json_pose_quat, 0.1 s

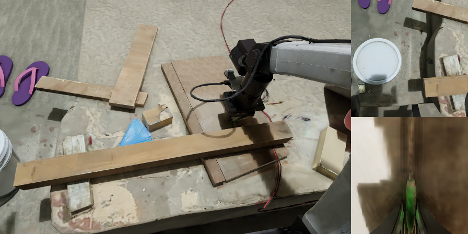R 345 -268 34, -1 1 -100, -1 -100 -1, 14. L 270 351 316, 46 -1 -89, 0 -100 2, 98. Camera 54 -4 559, 50 -14 -85, -14 -99 8
{"right": {"position": [0.345, -0.268, 0.034], "rotation": [0.004, -1.000, 0.004, 0.004], "gripper": 0.014}, "left": {"position": [0.270, 0.351, 0.316], "rotation": [0.008, 0.971, 0.002, 0.238], "gripper": 0.098}}

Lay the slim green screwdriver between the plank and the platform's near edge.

{"right": {"position": [0.344, -0.268, 0.034], "gripper": 0.000}}
